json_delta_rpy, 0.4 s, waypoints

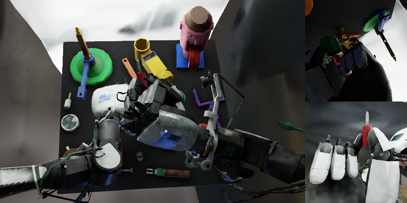R 398 6 325, 62 56 -55, 23 -80 -56, 14, tips 43 86 59, 44 47 64, 24 70 -1, 38 69 -17, 50 68 -32. L 429 34 85, 18 -58 -79, 96 29 1, 42, tips 22 -101 77, 22 -31 79, 20 -72 15, 37 -71 4, 53 -69 -8. Camera 150 -3 854, 37 -2 -93, -3 -100 0

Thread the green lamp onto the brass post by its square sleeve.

{"right": {"position": {"x": 1.4, "y": 1.4, "z": -1.2}, "rotation": {"roll": -0.2, "pitch": -0.1, "yaw": 0.0}, "grip": 0.00, "thumb": {"thumb_x": 0.0, "thumb_y": 0.5, "thumb_z": 0.1}, "index": {"index_x": 0.0, "index_y": -0.3, "index_z": 0.1}}, "left": {"position": {"x": 0.7, "y": 1.0, "z": 2.1}, "rotation": {"roll": -0.4, "pitch": -0.2, "yaw": 0.1}, "grip": 0.00}}
